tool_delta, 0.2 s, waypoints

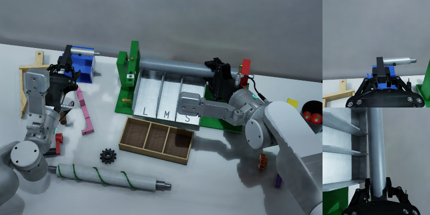R 114 917 610, -38 44 81, 6 -87 49, 29. L -227 917 635, 18 1 98, 98 -5 -18, 14. Camera 1043, 0 87 49, 100 0 0

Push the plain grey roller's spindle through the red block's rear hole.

R493500499500499500471 L500500500500500500486
